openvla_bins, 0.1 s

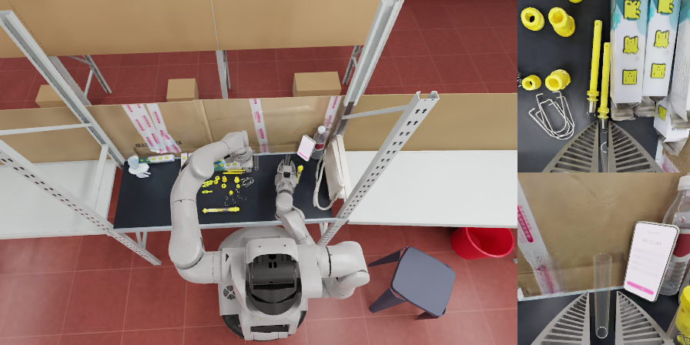R 144 -47 1571, 12 -60 79, 99 10 -7, 33. L -49 -18 1629, 13 36 92, -8 -92 37, 10. Camera 1453, 0 -46 -89

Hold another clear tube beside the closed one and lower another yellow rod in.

128 128 128 128 128 128 75 128 128 128 128 128 128 25
